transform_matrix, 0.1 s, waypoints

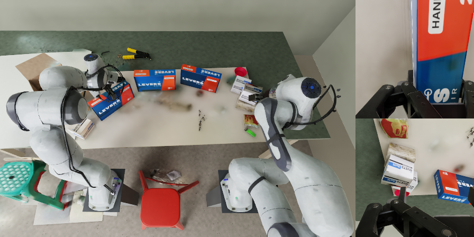R 344 -437 379, 46 2 -89, -2 100 1, 88. L 524 404 130, 1 0 -100, 74 67 1, 55. Camera -170 -18 1146, 46 -1 -89, 0 -100 2
right matrix: -0.888 -0.021 0.460 0.344 -0.014 1.000 0.019 -0.437 -0.460 0.010 -0.888 0.379; gripper: 0.088
left matrix: -0.673 0.740 0.009 0.524 0.740 0.673 0.001 0.404 -0.005 0.007 -1.000 0.130; gripper: 0.055

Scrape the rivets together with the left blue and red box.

right matrix: -0.888 -0.022 0.460 0.344 -0.014 1.000 0.019 -0.437 -0.460 0.010 -0.888 0.379
left matrix: -0.674 0.739 0.001 0.519 0.739 0.674 0.000 0.403 0.000 0.001 -1.000 0.133; gripper: 0.088
